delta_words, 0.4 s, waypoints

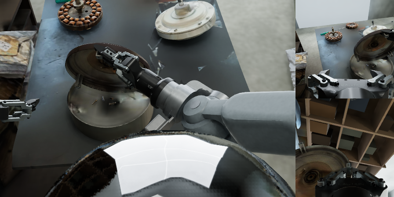R -137 615 680, -76 -12 63, -5 -97 -24, 12. L -302 639 573, 25 56 79, 95 1 -31, 101. Camera 866, -3 76 65, 100 5 0

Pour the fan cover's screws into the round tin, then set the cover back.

R right 24 up 17 away 78 tipnear 23 cw 14 tipleft 7 close 12
